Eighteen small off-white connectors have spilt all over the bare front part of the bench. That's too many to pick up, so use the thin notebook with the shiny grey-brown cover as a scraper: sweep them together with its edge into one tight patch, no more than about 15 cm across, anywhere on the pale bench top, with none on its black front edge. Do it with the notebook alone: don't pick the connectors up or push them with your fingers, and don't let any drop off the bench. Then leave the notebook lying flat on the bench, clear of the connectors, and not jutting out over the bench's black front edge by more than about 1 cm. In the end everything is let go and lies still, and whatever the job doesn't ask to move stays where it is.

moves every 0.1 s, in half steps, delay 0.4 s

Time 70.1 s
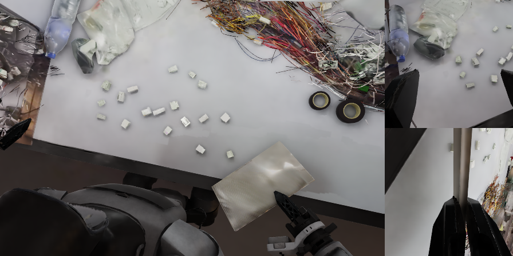C580 R522655223448559563468419550006e521602179 L391620271538559571587502452080e369617209

R491548490496498499495
R491552486493498497495
R481538506496496499495
R471522527496494501495
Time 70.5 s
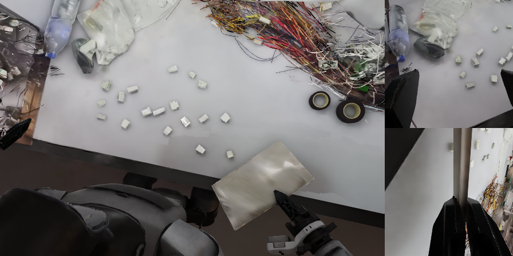C580 R522655224448557563468418548006e521603179 L391620271538559571587502452080e369617209

R455508555499492502495
R446504568499488504495
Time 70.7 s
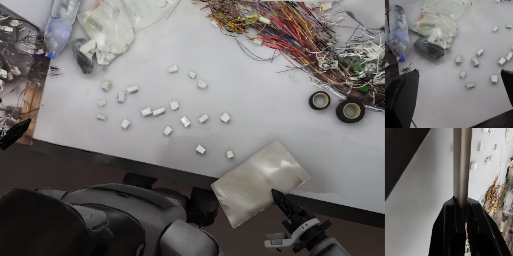C580 R521659223448558563468418548006e521605178 L391620271538559571587502452080e369617209

R441504573501488504495
R437504574501488504495
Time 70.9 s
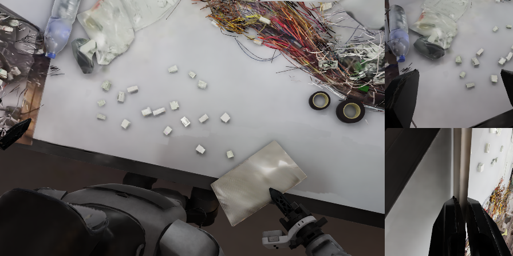C580 R520662224448559562467419549006e522607179 L391620271538559571587502452080e369617209

R435504573501488504495
R432506571499488504495
